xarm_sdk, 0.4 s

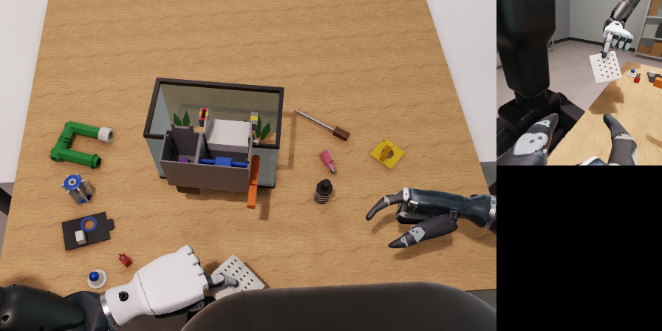R 341 -192 175, -51 83 -22, 85 53 5, 47, tips 11 87 175, 12 149 182, -3 97 122, -22 100 124, -41 101 123. L 262 60 151, 5 -69 -72, 42 -64 64, 33, tips -10 94 175, -10 144 186, 4 98 123, 23 100 124, 41 103 123. Camera 109 34 886, 45 -2 -89, -5 -100 0
right.set_servo_cartesian([340.6, -191.8, 174.8, 167.7, -76.9, 134.1])
right.set_gripper_position(410)
right.move_thumb(11.4, 87.3, 175.3)
right.move_index(11.7, 148.6, 182.4)
right.move_middle(-3.1, 97.0, 122.2)
right.move_ring(-22.5, 99.6, 124.1)
right.move_little(-41.1, 101.2, 123.4)
left.set_servo_cartesian([261.5, 59.9, 150.7, 138.3, 15.3, 20.4])
left.set_gripper_position(287)
left.move_thumb(-9.7, 94.2, 175.3)
left.move_index(-10.4, 144.2, 186.2)
left.move_middle(3.7, 98.0, 122.8)
left.move_ring(23.0, 100.4, 123.9)
left.move_little(41.5, 102.7, 123.2)

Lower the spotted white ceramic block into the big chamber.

right.set_servo_cartesian([340.2, -161.2, 167.2, -33.6, -84.6, -27.1])
right.set_gripper_position(440)
right.move_thumb(11.4, 87.6, 175.2)
right.move_index(11.7, 148.1, 182.4)
left.set_servo_cartesian([241.9, 33.8, 173.3, 127.9, 1.9, 17.9])
left.set_gripper_position(1)
left.move_little(41.4, 102.8, 123.0)
